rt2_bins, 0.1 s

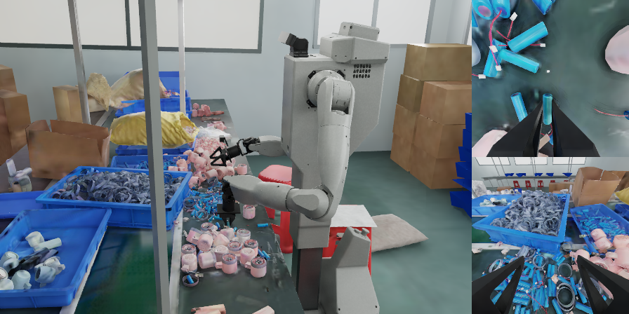R 453 -251 206, 93 0 -36, 0 -100 0, 89. L 403 70 13, 1 -18 -98, -100 3 -2, 14. Camera 546 1735 947, -10 -93 -34, -99 11 0

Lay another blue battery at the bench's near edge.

0 128 128 128 128 128 128 3 127 125 135 128 128 129 242
